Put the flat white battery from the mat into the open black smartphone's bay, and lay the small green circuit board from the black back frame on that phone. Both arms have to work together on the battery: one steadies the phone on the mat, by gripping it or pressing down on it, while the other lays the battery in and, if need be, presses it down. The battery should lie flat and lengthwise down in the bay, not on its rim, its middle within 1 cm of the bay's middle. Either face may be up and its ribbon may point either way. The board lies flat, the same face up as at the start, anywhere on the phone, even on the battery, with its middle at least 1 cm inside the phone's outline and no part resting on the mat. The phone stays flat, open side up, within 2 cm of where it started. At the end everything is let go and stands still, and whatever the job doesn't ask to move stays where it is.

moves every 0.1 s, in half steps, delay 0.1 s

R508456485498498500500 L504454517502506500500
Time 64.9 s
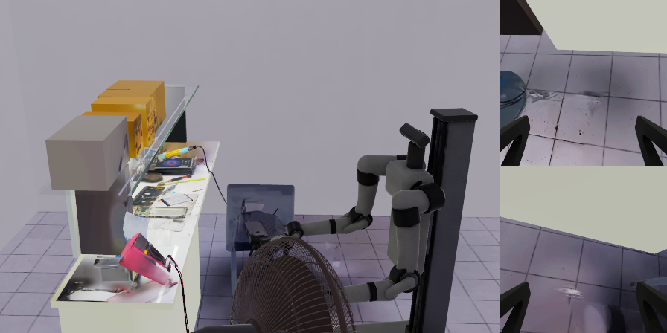C520 R499805776427568507489478597089e616749776 L515805632429568480489518598089e630750656

R514410465496494498500 L513412528502510498500
R515380459494492499500 L514388536502514500500
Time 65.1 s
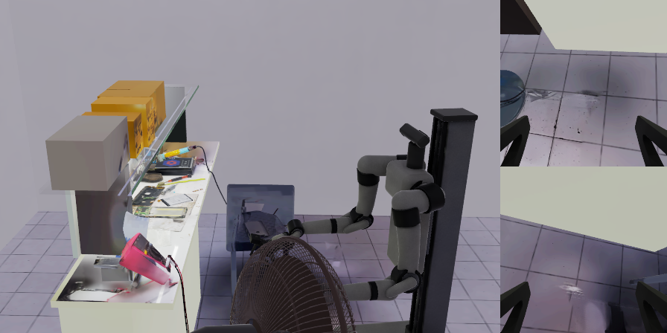C520 R501800774428569506488479597089e617750777 L516799634429568482491517598089e631750656

R517384460494490499500 L516394534502514498500
R521390460494492499500 L522404537505514495500
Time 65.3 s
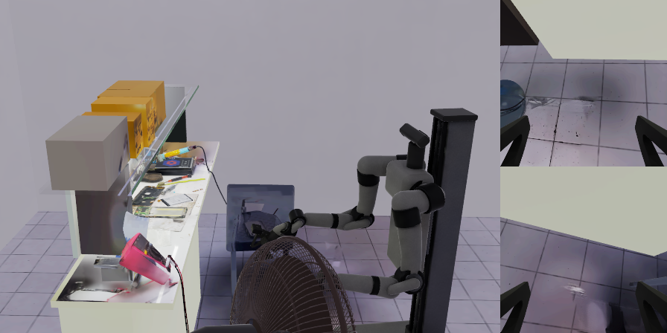C520 R502787771428569503485480597089e618749779 L516786638427567486495516599089e633750653

R523392460494492497500e492496501 L522402539504514497500
R521388460494492497500 L516394536502514498500
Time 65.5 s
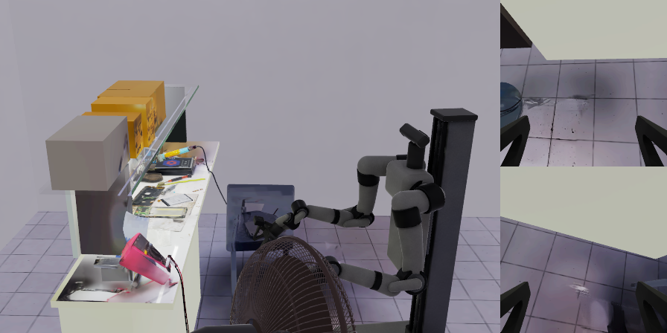C520 R505777766429570500482482597089e618749780 L519777643428569491500513599089e634749651

R517384462494492499500 L510386533502514500500
R511376459492492503500 L508382531502514500500
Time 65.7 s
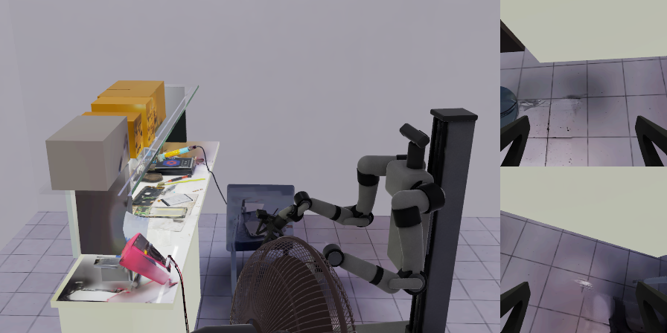C520 R508767763430572497479483596089e617748780 L521767648428570496506511599089e633748650

R513380455492492501500 L509382529502512500500
R515382457492492499500 L509384529502512500500
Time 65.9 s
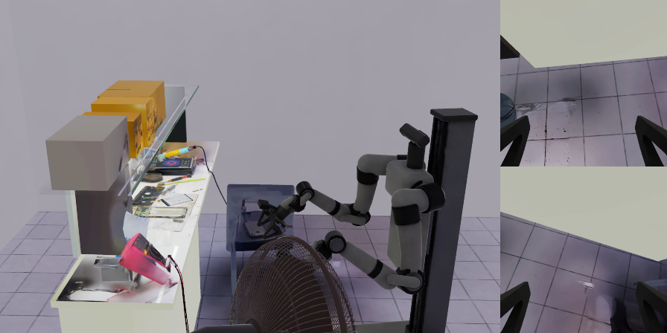C520 R510756760431572494477486596089e613747779 L522755652429570501511510599089e629746648

R513378457491488505500 L508382533504512500500
R509414479498496500500e482442516 L502424516502506502500
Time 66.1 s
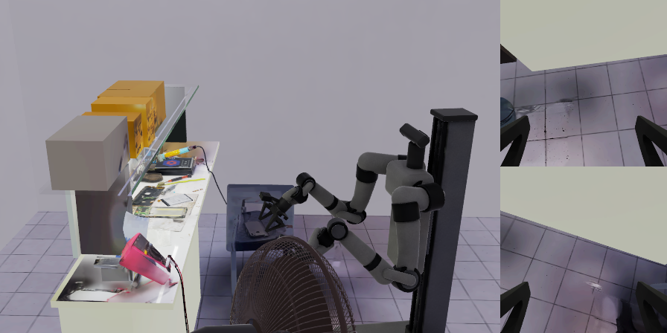C520 R511746754431571488473490596089e609744780 L523745656429570506516508598089e626742646

R508412483498492504500 L505420509498506500500
R506442487498498500500 L506452501
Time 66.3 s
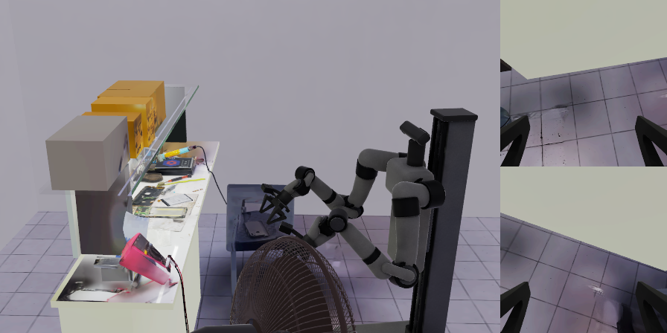C520 R512738753430570487472490595089e607739782 L524737659428569509519507598089e624737644

R507462489500500496500 L502470496
R510446485498496498500 L503440504498502502500
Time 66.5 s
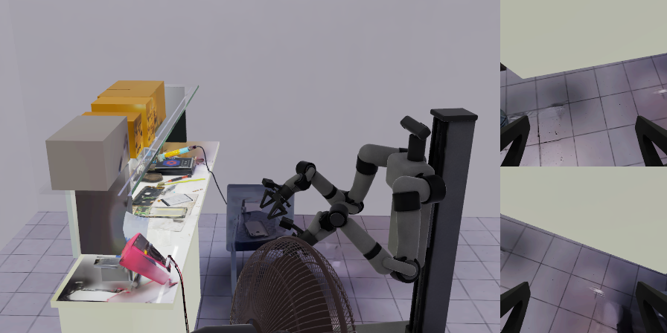C520 R512732752430570486471490595089e607734782 L524732660429570511521506598089e624732643

R511450479497498496500 L509458509
R511420473494492503500 L508426519502506498500
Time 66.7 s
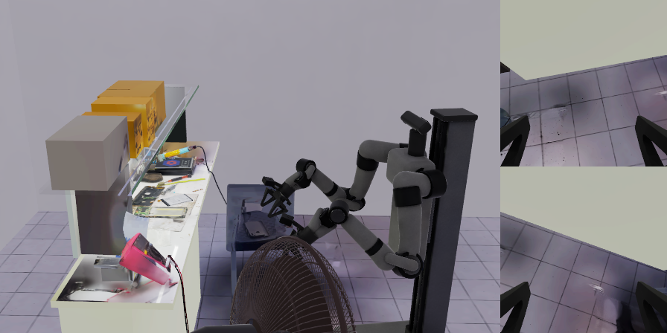C520 R513730752431571485471491595089e608730781 L525729661429570511521507597089e625727642

R509440479496496500500 L504444515
R508462485501500494500 L503466506
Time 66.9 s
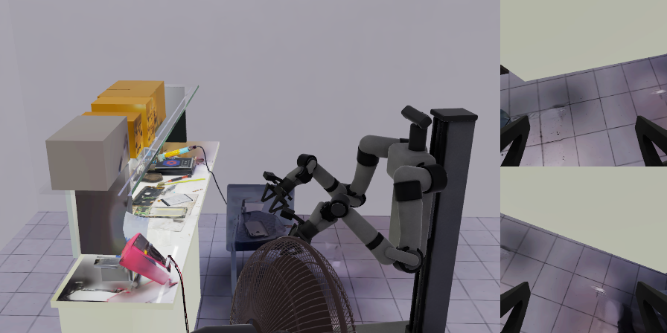C520 R514723750430570483469492595089e608725781 L525724662430570512523506597089e625723643

R510446481498496498500 L504440515502506500500
R512448481499498494500 L509456511500506496500
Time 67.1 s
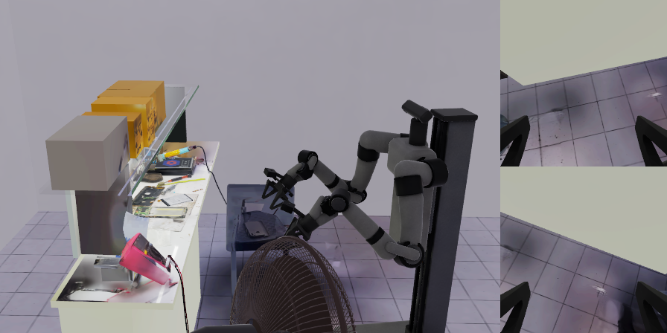C520 R515721749431571483469492595089e609721780 L525720664429569514524505597089e626718643

R513418473494492503500 L508422519500508500500
R508440481496496500500 L504442515
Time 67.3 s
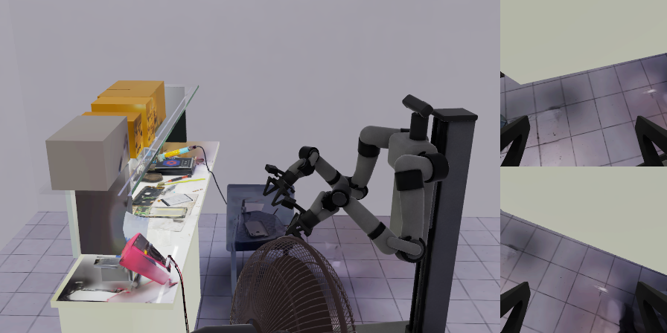C520 R516716747431570481467493594089e610716780 L526715665430570516526504596089e626713643

R506460485501502494500 L501464506
R511446479496496498500 L504442517502506498500
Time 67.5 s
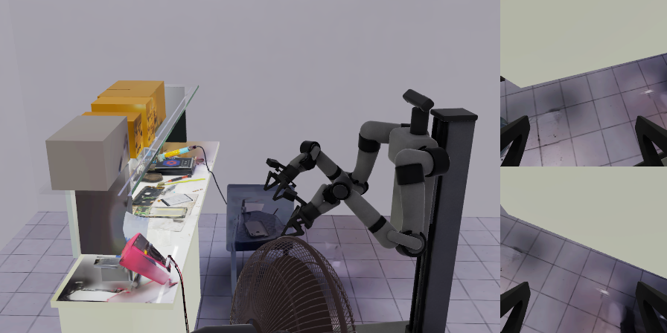C520 R517710746431570480466494594089e610712779 L527709668430569518529504596089e627708642

R513448479497498494500 L509458507
R513418471494492503500 L508424521502508498500
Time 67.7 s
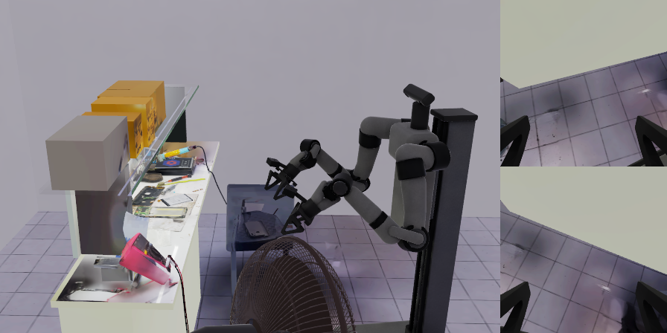C520 R518708744433571479465495594089e611708779 L527707668431570519530504595089e627703642

R508440483498498500500 L504442517502506500500
R506460487501502494500 L503466506
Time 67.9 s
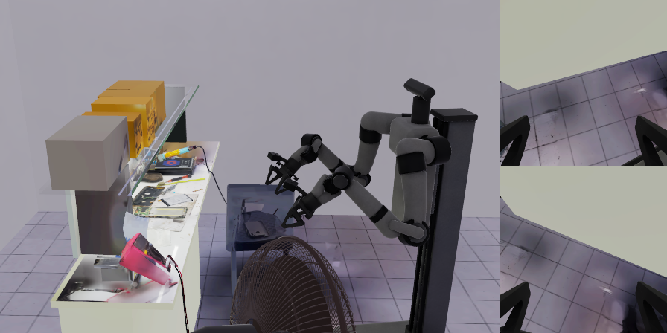C520 R519701743432570477464496593089e611703778 L528701670432570521532503595089e627698642

R511446477496496498500 L504442517502506500500e506428487
R510446481499498494500 L509456509e510428483
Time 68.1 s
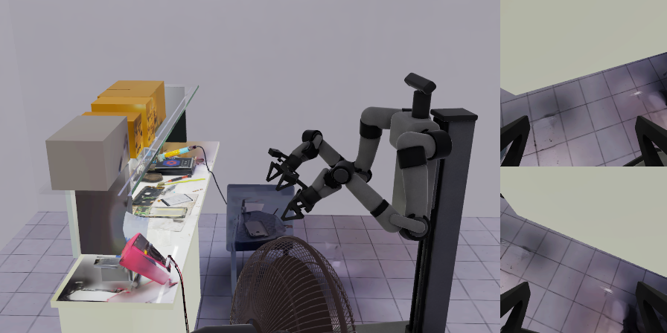C520 R519698741433571477464496593089e612699777 L528697673432569524534501594089e628693642

R511418473494492503500 L504424517500506500500
R511442479496496498500 L503444510
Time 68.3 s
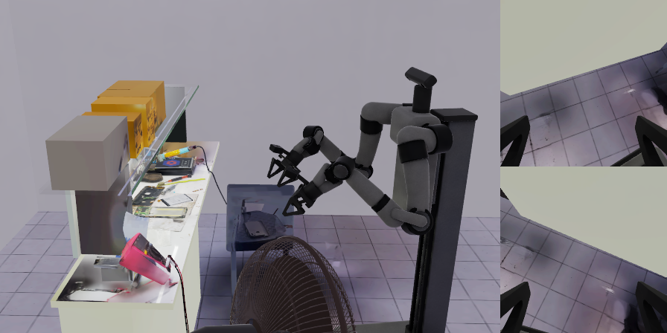C520 R520693740434571476463497593089e612694777 L529693675433569526536500593089e628688641

R508460487501502494500 L500466502
R511442479496496498500 L504442515500506500500
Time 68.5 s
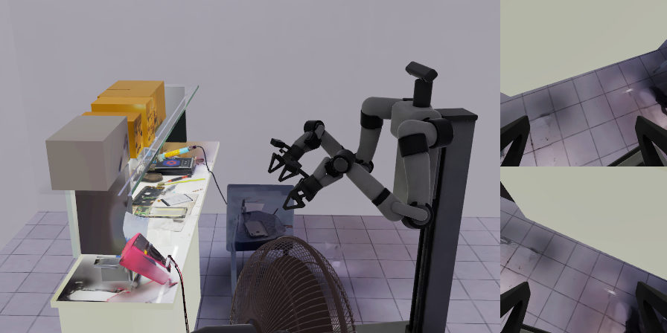C520 R521688738434570474462498592089e612689777 L529687676433569527538500593089e628682640

R510446481499498494500 L507454507
R506460487 L503470504
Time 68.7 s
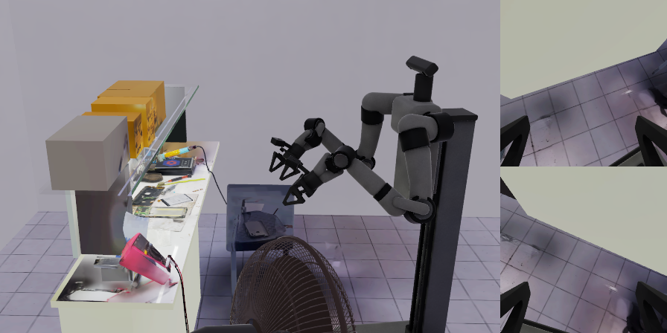C520 R522685737435571473461499592089e613685776 L530684677433569528538500592089e629677640

R501484494 L500488498
R501490494e498494496 L501500490e502490496
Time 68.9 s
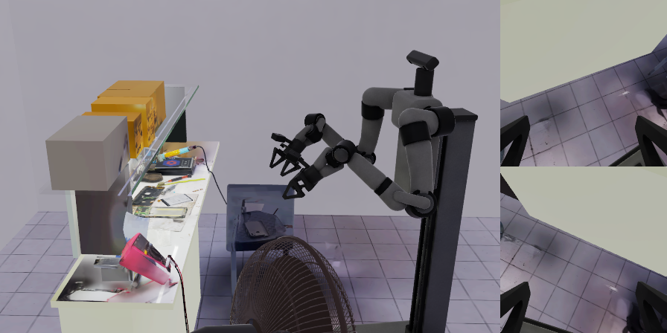C520 R522682736436572474461499592089e613681776 L530680679433568529540500592089e630673639

R500496496e498506498 L501506494e498504498
R500498496e498510498 L500508496e496508500
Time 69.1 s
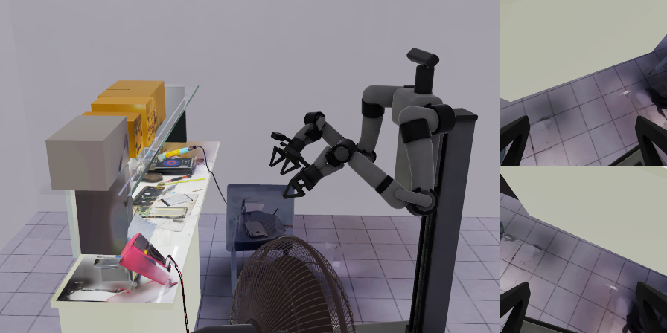C520 R522681736436572474461499592089e614680775 L530680678433569529540500592089e630671639

R500498496e498510500 L500506496e496508500
Re498510500 L500502496e496508500
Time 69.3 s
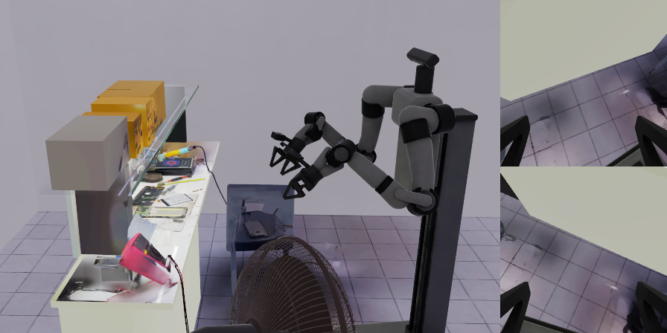C520 R523681736436572474461499592089e614679775 L530680678434569529540500592089e630671639

Re498510502 Le494510499
Re498510502 Le494510501
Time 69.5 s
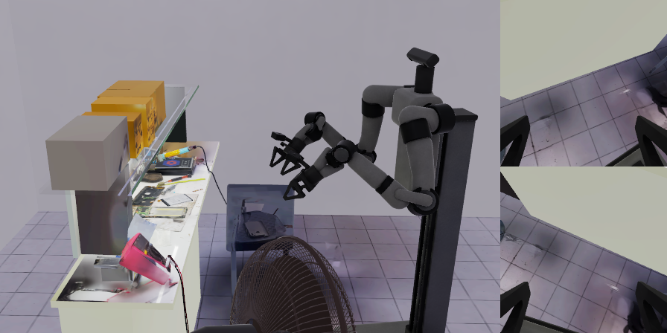C520 R523681735436572474461499592089e614679775 L530681678434569528540500592089e631671639

Re498512502 Le494510501
B504502499
B509504498
B513506498
B517508497
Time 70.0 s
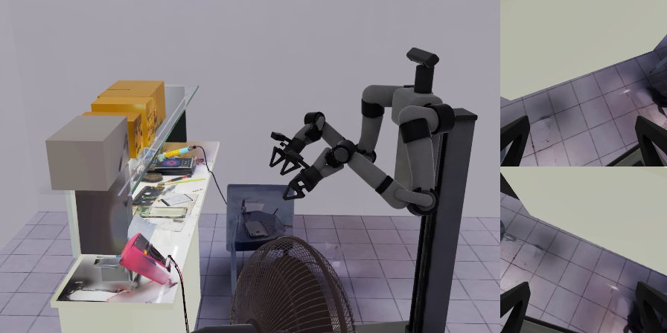C520 R522681735436572474461499592089e613679774 L529681677434569529540500592089e630671638

B518509497
B518509497
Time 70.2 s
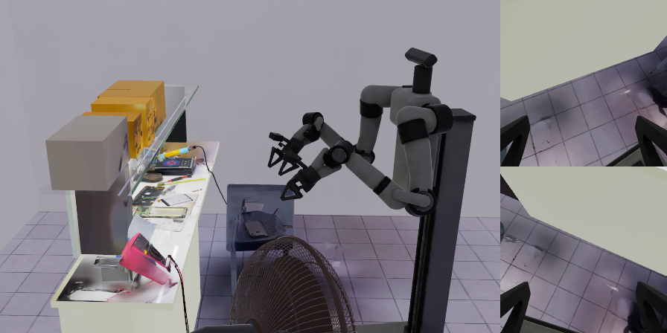C520 R520681734436572474461499592089e611679773 L527681677434569529540500592089e628671637

B518509497
B518508497
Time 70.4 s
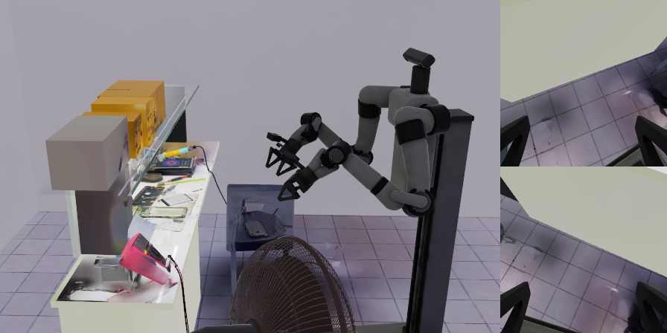C520 R518681734436572474462499592089e609679772 L525681676434569529540500591089e625671636

B518508496
B518508496
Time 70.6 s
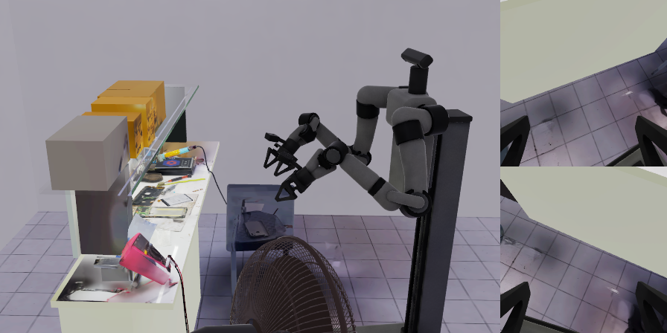C520 R516681733436572474462499593089e607679771 L523681675434569529541500591089e623671635

B518509497
B518509497
